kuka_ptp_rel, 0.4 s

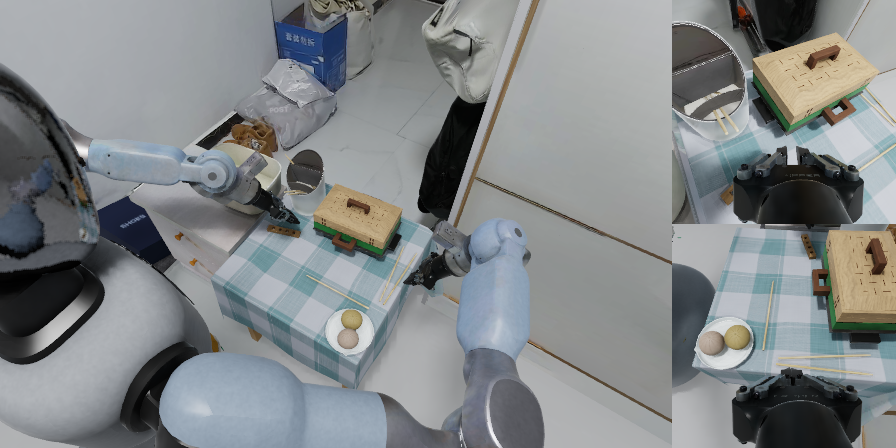R joints -2 37 -31 71 13 -4 -79, 511 -259 113, -4 50 -87, 100 8 0, 1. L joints -10 -39 61 -102 -102 33 -25, 537 88 108, 43 -38 -82, -50 -86 14, 14. Camera -26 -387 1001, 53 33 -78, 52 -86 0

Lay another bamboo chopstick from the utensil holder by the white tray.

R: GRIP(1.0)
L: PTP_REL {A1 -7.19, A2 -4.92, A3 1.67, A4 2.21, A5 -22.50, A6 -1.86, A7 -22.41}
L: GRIP(14.2)
